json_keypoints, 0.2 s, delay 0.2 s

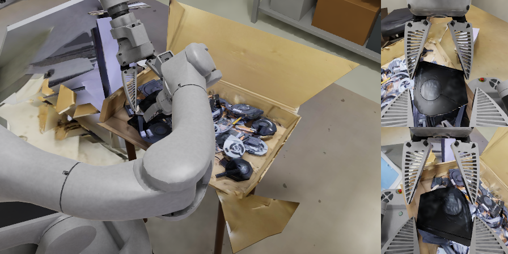R 474 -21 180, 2 47 -88, 100 -4 0, 109. L 469 27 181, -5 -71 -70, -100 5 3, 119. Camera 89 -711 1124, 34 50 -79, 83 -56 0
{"right": {"points": [472.2, -77.8, 285.1, 409.7, -18.4, 179.7, 538.4, -23.3, 179.3]}, "left": {"points": [475.3, 112.9, 264.5, 399.8, 30.3, 182.5, 538.6, 24.0, 178.9]}}

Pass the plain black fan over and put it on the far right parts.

{"right": {"points": [472.4, -78.1, 285.3, 430.1, -19.3, 179.9, 518.5, -22.6, 179.7]}, "left": {"points": [478.0, 102.4, 255.8, 403.8, 19.7, 172.9, 542.6, 13.7, 171.0]}}
